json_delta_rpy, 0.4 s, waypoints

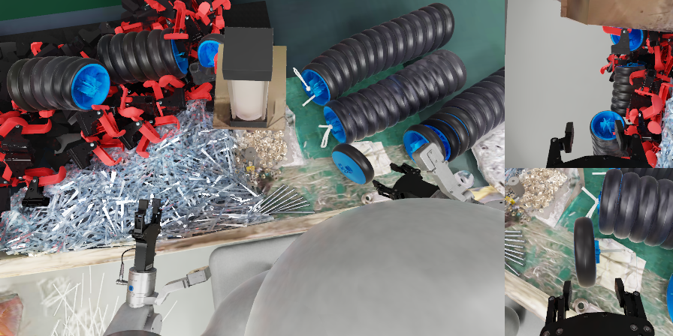R 259 -279 142, 61 38 -70, 53 -85 1, 55. L 269 272 204, 94 -25 24, 20 -19 -96, 53. Camera 115 74 944, 26 -4 -96, -17 -99 0

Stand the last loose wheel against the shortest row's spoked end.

{"right": {"position": {"x": 32.9, "y": 31.4, "z": -41.7}, "rotation": {"roll": 0.9, "pitch": -0.8, "yaw": 0.1}, "grip": 0.80}, "left": {"position": {"x": 0.1, "y": 0.1, "z": 0.1}, "grip": 0.76}}
